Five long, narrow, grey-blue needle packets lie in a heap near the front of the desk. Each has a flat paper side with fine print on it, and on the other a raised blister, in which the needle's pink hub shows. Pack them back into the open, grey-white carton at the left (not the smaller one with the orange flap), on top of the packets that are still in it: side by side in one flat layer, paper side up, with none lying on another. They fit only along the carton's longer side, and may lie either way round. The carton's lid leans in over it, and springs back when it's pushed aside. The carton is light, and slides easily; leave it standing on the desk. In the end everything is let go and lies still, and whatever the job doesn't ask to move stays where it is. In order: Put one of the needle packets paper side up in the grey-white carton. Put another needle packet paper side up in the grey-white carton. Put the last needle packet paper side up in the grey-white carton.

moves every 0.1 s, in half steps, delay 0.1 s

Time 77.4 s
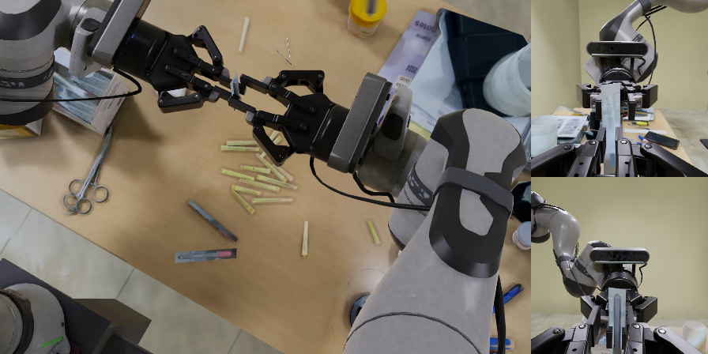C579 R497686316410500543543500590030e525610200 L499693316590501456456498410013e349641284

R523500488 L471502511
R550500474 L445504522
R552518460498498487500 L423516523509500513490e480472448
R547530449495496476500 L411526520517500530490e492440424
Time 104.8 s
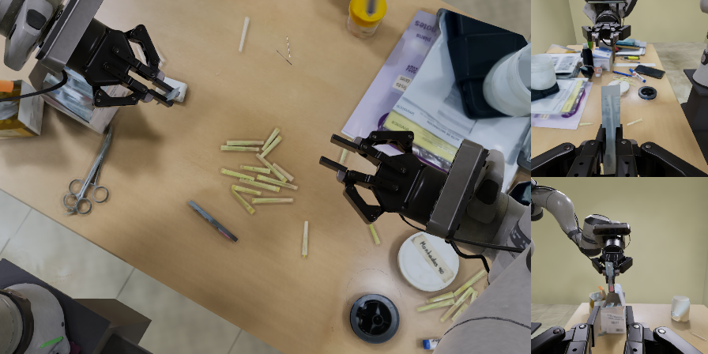C579 R529695297410502545545500590030e532611204 L473703318579546460454501411013e347627261

R523490464 L433542496524500547490
R504496475 L424546498524500551490
R498498480 L422546497526500553490
R497498482 L420546498526500553490
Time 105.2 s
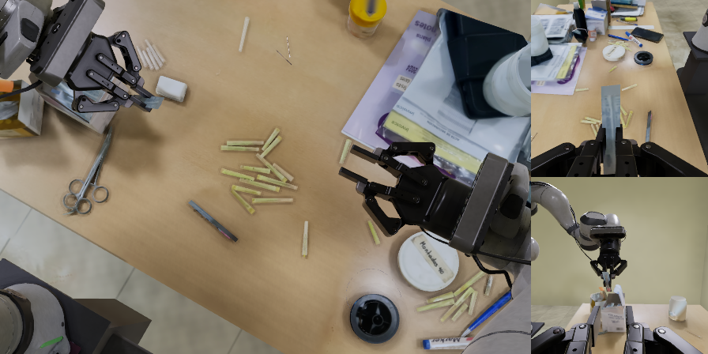C579 R533693294411502545545500589030e534610203 L464709318566567466453502412013e352619251

R497498482 L422546497526500553490
R500500486 L422544497526498550490
R503500490 L423542499526498550490
R505502494 L423540499528498549490
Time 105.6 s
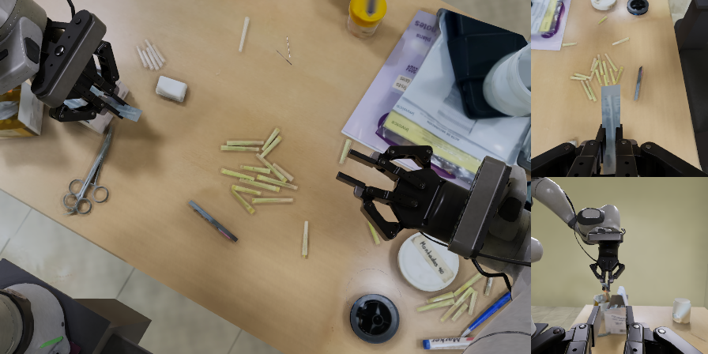C579 R532692292410500543543500590030e534610203 L450716317542588476451500413013e360612240

R506502498 L427540501529500548490
R503502500 L429538504529500548490
R501504502 L434538508531500547490
R501504502 L435540519530500542490
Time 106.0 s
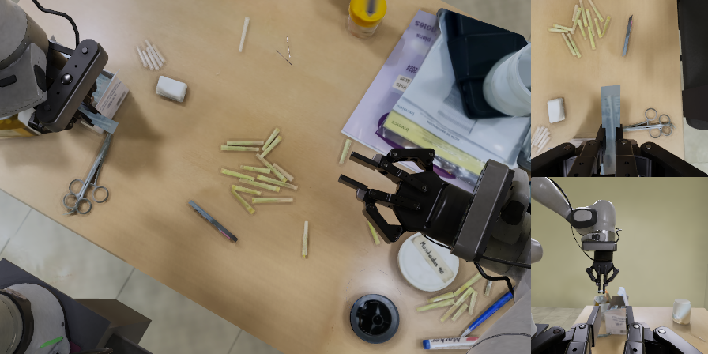C579 R533692291410500544544500590030e534610203 L437722317516598487451497413013e366609233

R501504502 L434542528530500538490
L438544544522500524490
L443544558513500511490
L447542567508500501490
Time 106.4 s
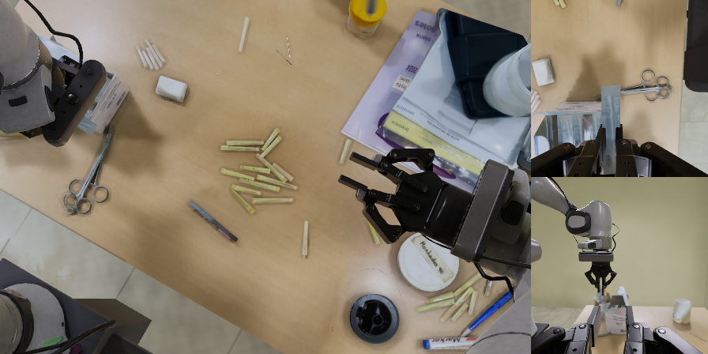C579 R533693291410500544544500590030e534611203 L428728320500600497451497413013e371607231

L460532561506502498490
L475526567506504498490
L490518569506504498490
L502516568504506499490
